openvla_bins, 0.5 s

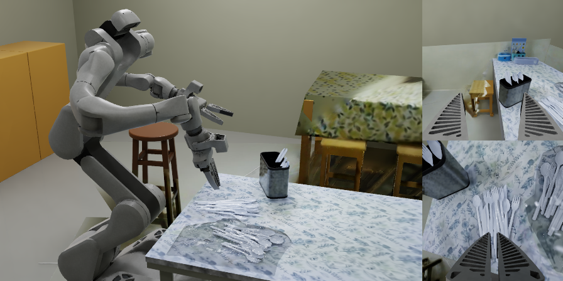R 19 163 1795, 31 81 50, -17 56 -81, 12. L 64 -97 2112, 88 42 -21, -36 31 -88, 119. Camera 873, 0 -94 -34

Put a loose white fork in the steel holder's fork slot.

143 144 124 116 132 170 28 128 128 128 128 128 128 253
